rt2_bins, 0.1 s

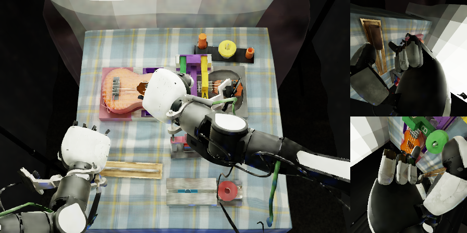R 453 -1 111, 0 0 -100, -66 -75 0, 51, tips 40 113 72, 44 40 85, 26 79 3, 39 82 -12, 57 74 -22. L 339 215 39, -1 0 -100, 100 -9 -1, 33, tips 23 -102 81, 24 -46 86, 19 -76 14, 35 -76 4, 52 -75 -7. Camera 151 -9 869, 34 3 -94, 1 -100 -3

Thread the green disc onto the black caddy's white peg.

0 128 127 126 128 128 128 100 128 128 128 128 128 128 128 128 128 128 128 128 128 128 128 128 128 128 128 128 128 172 128 128 128 128 128 128 128 128 128 128 128 128 128 128 128
